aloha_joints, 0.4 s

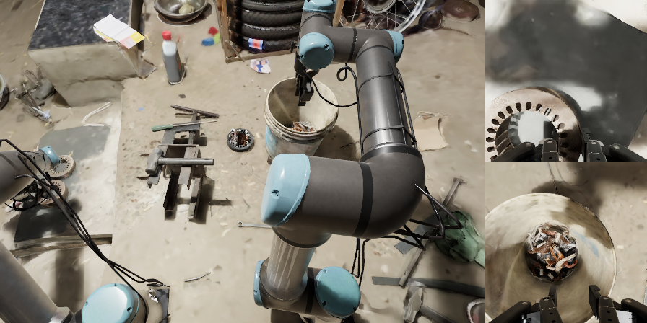R joints 77 -82 82 -90 -90 -103, 566 -271 329, 0 1 -100, -100 0 0, 43. L joints 125 -43 88 -135 -90 4, 486 780 -81, 0 0 -100, -51 86 0, 28. Camera -120 -47 1004, 56 -2 -83, -7 -100 -2
[2.173, -0.754, 1.541, -2.358, -1.572, 0.078, 0.32, 1.345, -1.432, 1.431, -1.571, -1.567, -1.791, 0.49]

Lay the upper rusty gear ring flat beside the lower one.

[2.173, -0.747, 1.541, -2.371, -1.573, 0.077, 0.00, 1.345, -1.432, 1.431, -1.571, -1.567, -1.791, 0.48]
